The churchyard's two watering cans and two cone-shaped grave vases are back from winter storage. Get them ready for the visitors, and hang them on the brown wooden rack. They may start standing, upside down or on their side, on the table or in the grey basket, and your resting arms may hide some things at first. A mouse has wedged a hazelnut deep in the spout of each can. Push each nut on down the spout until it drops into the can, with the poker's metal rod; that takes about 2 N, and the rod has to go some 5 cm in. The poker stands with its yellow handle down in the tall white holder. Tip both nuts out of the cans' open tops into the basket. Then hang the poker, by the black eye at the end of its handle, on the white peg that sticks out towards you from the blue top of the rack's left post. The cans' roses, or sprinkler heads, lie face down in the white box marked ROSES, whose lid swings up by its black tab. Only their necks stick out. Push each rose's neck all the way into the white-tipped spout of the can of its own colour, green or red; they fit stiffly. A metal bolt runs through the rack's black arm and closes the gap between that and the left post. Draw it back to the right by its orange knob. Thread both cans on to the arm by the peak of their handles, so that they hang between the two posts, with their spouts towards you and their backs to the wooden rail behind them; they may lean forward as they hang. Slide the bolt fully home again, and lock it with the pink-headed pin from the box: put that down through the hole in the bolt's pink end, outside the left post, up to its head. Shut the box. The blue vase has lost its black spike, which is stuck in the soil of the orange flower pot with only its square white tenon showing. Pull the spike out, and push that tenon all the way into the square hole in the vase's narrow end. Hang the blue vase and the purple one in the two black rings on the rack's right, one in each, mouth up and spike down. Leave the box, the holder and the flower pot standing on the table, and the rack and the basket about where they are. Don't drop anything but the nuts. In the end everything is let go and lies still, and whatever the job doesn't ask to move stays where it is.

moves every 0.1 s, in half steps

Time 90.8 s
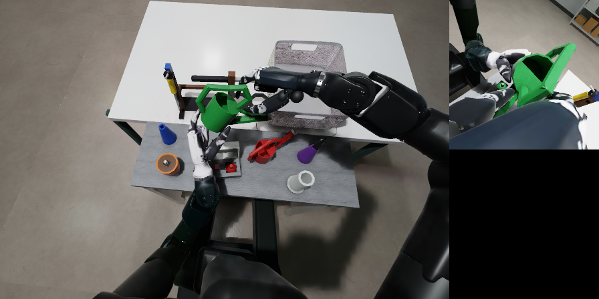C568 R510597318424559472446467577028e599574268 L494610315565447554425468558071e460673231

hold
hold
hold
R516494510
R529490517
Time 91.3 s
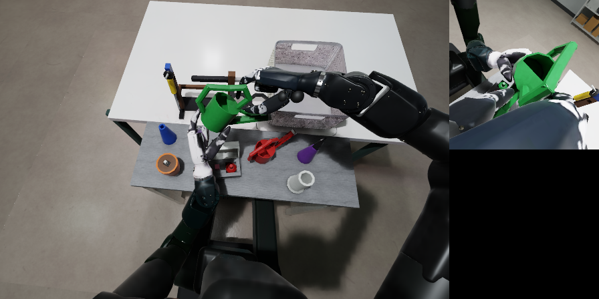C568 R511598319425559472446468578028e599574268 L494610315565447554425468558071e460673231

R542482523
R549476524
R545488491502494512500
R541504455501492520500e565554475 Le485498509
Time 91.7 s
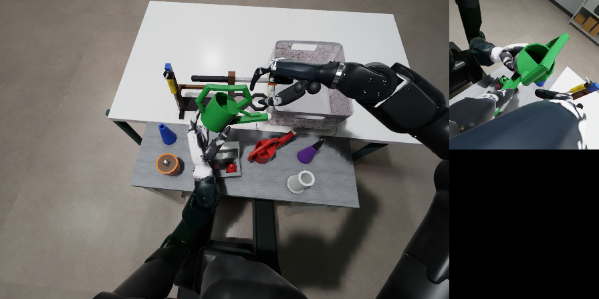C568 R518595322424559473447467578028e602575267 L494610315565446554425468557071e460673231

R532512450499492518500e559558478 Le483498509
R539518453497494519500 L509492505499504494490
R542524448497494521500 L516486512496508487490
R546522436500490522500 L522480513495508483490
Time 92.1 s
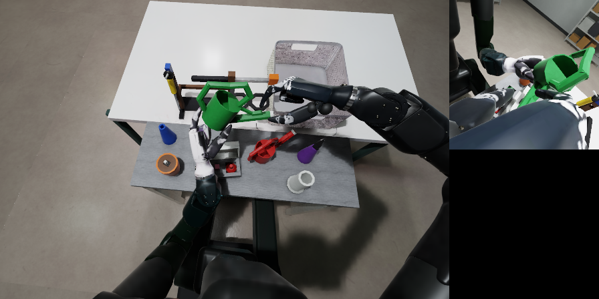C568 R523597312418548468447461575028e613584262 L495609315564445553425471559071e459672233

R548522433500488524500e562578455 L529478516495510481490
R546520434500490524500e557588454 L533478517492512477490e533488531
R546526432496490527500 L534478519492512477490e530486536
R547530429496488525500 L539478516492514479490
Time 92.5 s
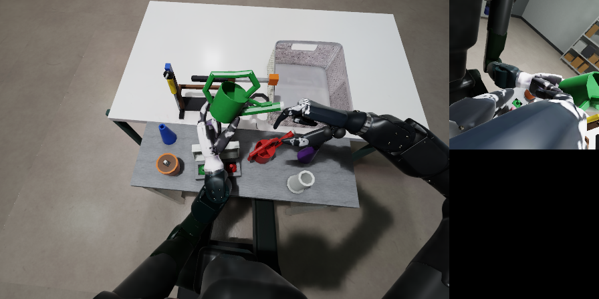C568 R532601298414534461449452571028e624599253 L501605319559438552427486567071e466670239

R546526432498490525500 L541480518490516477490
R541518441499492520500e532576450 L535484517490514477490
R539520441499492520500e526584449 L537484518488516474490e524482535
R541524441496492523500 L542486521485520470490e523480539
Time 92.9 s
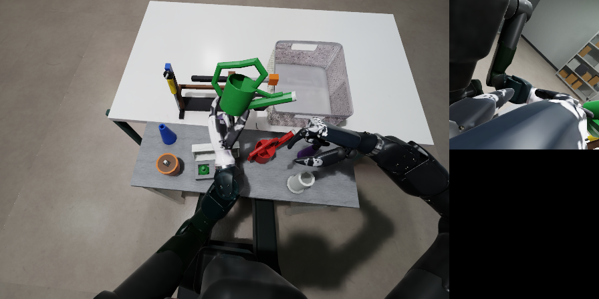C568 R539603287413522456452445569028e629610244 L507603322553433552434505575071e474668242

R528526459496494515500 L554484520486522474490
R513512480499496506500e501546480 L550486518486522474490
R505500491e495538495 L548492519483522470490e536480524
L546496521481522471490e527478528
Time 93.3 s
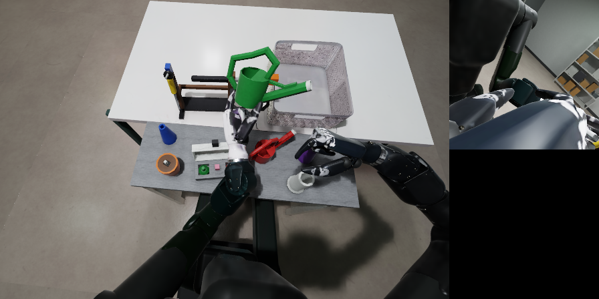C568 R542605283413518454453443568028e631618240 L516602326547429553449527582071e480664247

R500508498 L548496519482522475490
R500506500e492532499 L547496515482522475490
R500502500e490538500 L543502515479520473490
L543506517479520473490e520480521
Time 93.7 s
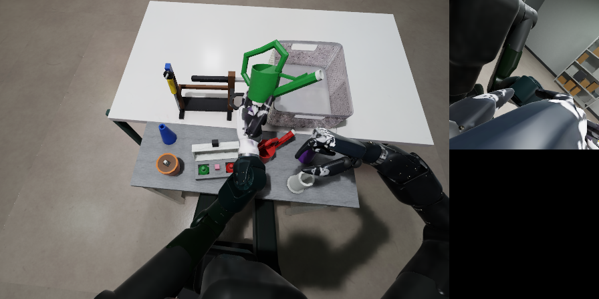C568 R542605283413518455453443568028e629622240 L525603330542429556468546583071e486661249

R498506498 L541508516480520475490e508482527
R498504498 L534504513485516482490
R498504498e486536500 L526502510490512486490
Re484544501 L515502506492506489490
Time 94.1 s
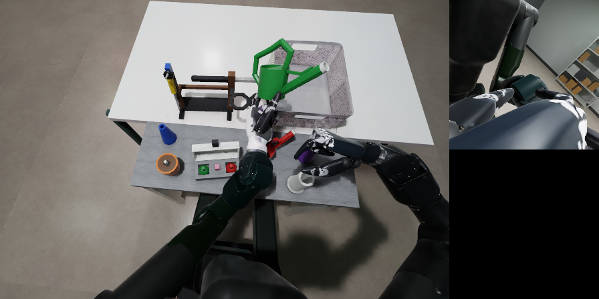C568 R542605283413519455453444568028e628625240 L531604332540430559482558580071e488659252

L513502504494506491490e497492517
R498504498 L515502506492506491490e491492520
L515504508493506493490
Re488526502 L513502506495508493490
